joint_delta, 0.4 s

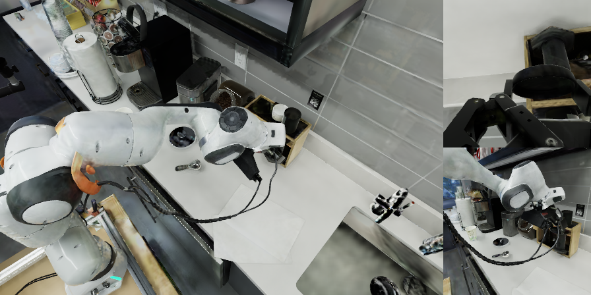R joints 3 2 -16 -121 13 158 -19, 668 -147 226, 55 -5 -83, 9 100 0, 68. Camera 201 -421 956, 37 45 -81, 77 -64 0

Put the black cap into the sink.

R464520481507586490383460
